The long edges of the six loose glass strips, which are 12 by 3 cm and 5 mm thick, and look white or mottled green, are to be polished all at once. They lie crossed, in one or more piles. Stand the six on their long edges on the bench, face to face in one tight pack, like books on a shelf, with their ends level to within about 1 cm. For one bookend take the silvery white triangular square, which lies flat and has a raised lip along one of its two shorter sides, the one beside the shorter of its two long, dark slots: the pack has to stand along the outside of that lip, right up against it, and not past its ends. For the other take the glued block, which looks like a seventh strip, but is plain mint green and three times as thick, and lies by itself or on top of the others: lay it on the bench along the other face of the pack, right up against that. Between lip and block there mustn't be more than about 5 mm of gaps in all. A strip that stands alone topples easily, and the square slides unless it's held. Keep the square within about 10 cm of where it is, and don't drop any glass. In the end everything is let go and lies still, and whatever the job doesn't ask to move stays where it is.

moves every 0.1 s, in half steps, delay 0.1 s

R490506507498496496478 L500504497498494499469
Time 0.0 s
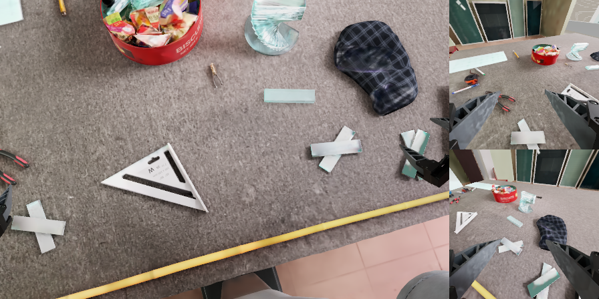C577 R593686305448557563578503563082e626617194 L397682278508557582599501489083e427642156

R482512514498490493478 L501510496495490496469
R454526530494478485486 L505522491489478491481
R435540546490470477500 L505530486484468488500
R411546560486460472500 L512538484481460485500
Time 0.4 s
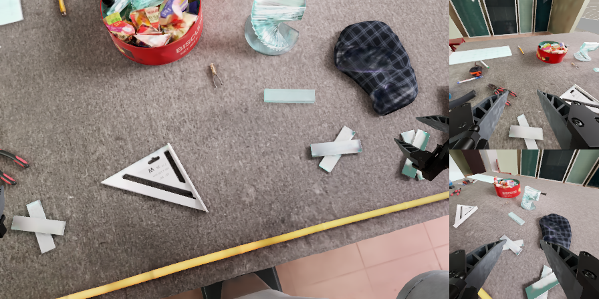C577 R588690309447564556572499569061e629617204 L396686276500562579600497502053e430645156

R402550566486454469500 L511540486479454484500
R396552569487450467500 L515540487481452483500
R399554569487452465500 L514538488482452484500e525542524
R399554569485452463500 L515538491483452482500e495514519
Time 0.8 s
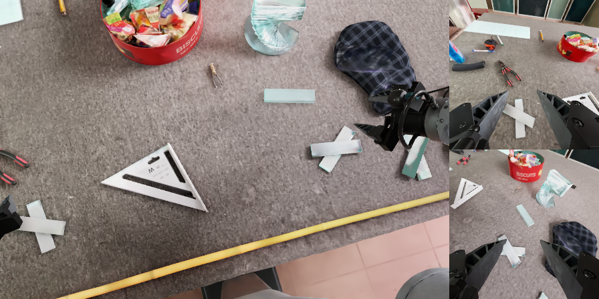C577 R570700321450580533548494587061e634615238 L396695272482574565592490537053e438656160

R396554569487450465500 L509548479475450483500
R402556566487452465500 L511554476472448481500
R405558558486454466500 L514556478473444479500
R423552547488464473500 L516556479471442478500e487532560
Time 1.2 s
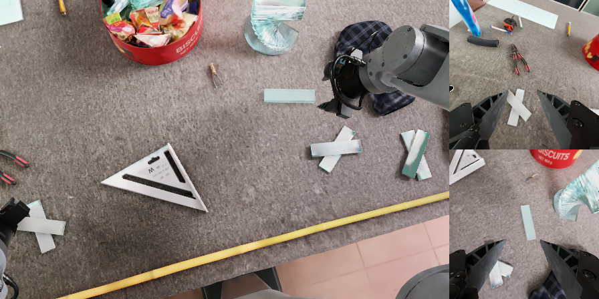C577 R553711335463593510518496598061e618608277 L396703268472584546575489566053e438661165

R438544538493472480500 L519558482473442476500e463510555
R467532520496484489500 L511552479472450481500
R482520507498492496500 L507546485477456485500
R497510500 L505540494486466489500e430460522
